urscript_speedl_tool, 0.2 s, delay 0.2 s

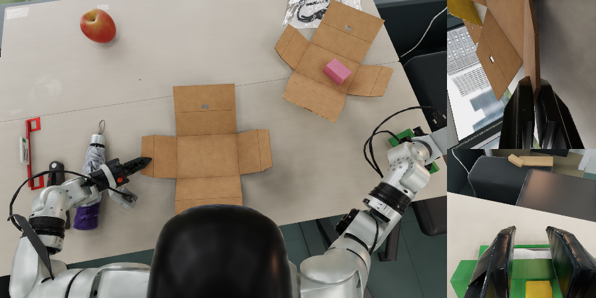R 498 607 211, 77 54 35, 40 3 -92, 27. L -187 636 177, 75 42 51, -48 88 -1, 2. Camera 671, 0 95 31, 100 0 0

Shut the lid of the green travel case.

speedl(in_tool([0.007, 0.003, -0.105, 0.01, -0.13, -0.09]), a=5) # right
rq_move(168) # right
speedl(in_tool([-0.011, 0.002, -0.017, -0.01, -0.27, 0.01]), a=5) # left
rq_move(149) # left
